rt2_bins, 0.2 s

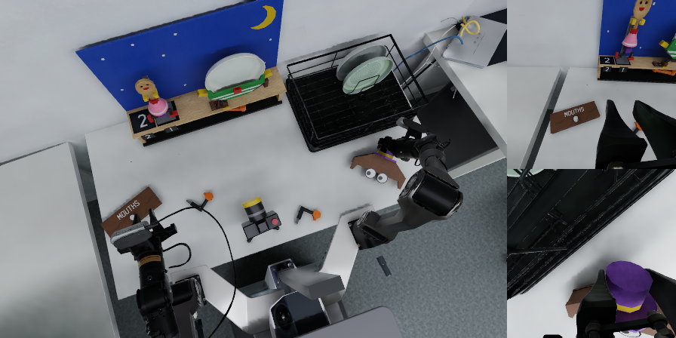R 227 -480 54, 34 0 -94, -59 -78 -21, 54. L 215 307 266, 89 5 -45, 5 -100 -1, 31. Camera 23 72 1080, 26 -8 -96, -32 -95 0

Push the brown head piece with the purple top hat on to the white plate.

0 131 129 152 123 125 131 224 128 128 128 128 128 128 177
